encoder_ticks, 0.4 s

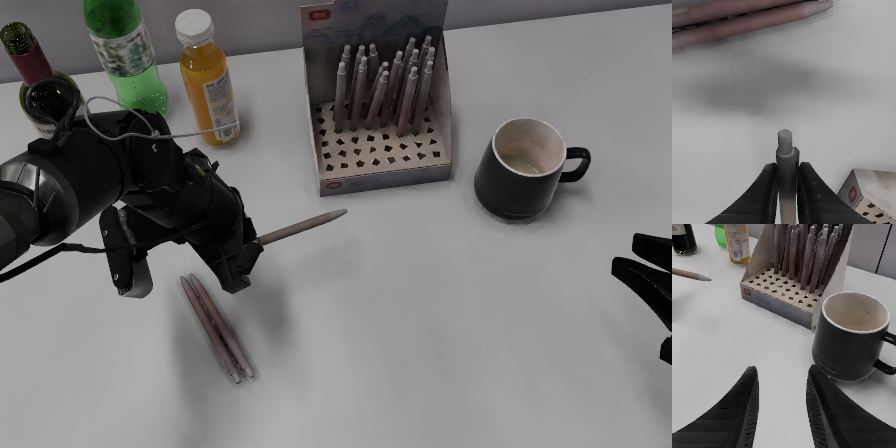R joints -41 70 -13 -96 -65 40, 244 -259 169, 74 57 -36, 61 -79 -1, 25. L joints -27 107 -73 -19 45 -116, 348 86 96, 13 -32 -94, 97 23 6, 11. Camera 13 38 697, 49 -7 -87, -13 -99 0
1582,2845,1904,957,1306,2506,25,1745,3271,1222,1832,2560,729,11

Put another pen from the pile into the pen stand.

1582,2845,1904,957,1306,2506,25,1637,3289,1120,2053,2582,758,0
